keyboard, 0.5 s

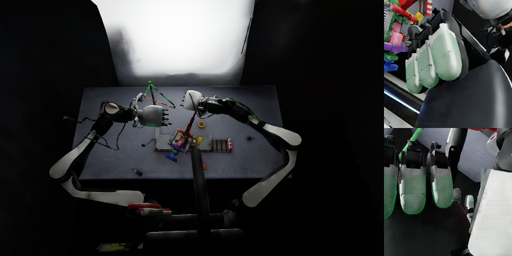R 45 1010 621, -8 99 -12, 89 2 -46, 38, tips 30 98 69, 35 37 77, 15 70 -3, 30 67 -19, 44 66 -31. L -140 972 534, 14 93 34, 99 -13 -5, 84, tips 2 -131 86, 3 -22 91, 16 -80 19, 36 -79 13, 54 -79 7. Camera 1203, 2 89 46, 100 -2 0

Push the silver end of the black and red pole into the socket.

R> a1 x38 thumb 1 -14 -3 index 0 12 -4 L> z5
